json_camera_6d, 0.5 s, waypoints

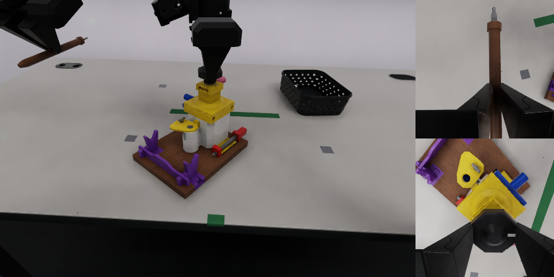R 4 -122 392, -2 80 60, -10 -60 79, 42. L -267 -156 381, 11 48 87, 96 18 -22, 11. Camera 301, 2 -80 -60
{"right": {"position": [0.004, -0.122, 0.392], "rotation": [-0.995, 0.045, -0.087, -0.097, -0.601, 0.794], "gripper": 0.042}, "left": {"position": [-0.267, -0.156, 0.381], "rotation": [0.268, -0.858, 0.438, 0.957, 0.184, -0.224], "gripper": 0.011}}

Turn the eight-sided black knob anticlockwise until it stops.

{"right": {"position": [0.004, -0.121, 0.392], "rotation": [-0.911, 0.235, -0.337, -0.411, -0.555, 0.723], "gripper": 0.056}, "left": {"position": [-0.267, -0.157, 0.382], "rotation": [0.269, -0.858, 0.437, 0.956, 0.183, -0.229], "gripper": 0.000}}
